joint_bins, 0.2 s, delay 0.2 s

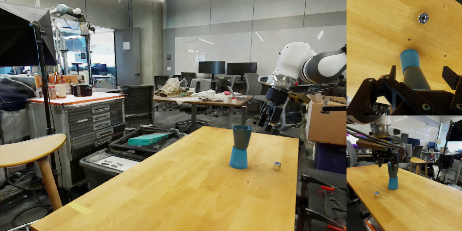R joints 40 -51 -74 -160 -56 138 -11, 379 -115 164, 25 15 -96, -43 90 3, 85. Camera 249 816 400, 50 -84 -21, -86 -51 0

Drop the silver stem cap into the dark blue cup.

149 148 116 135 147 125 138 162
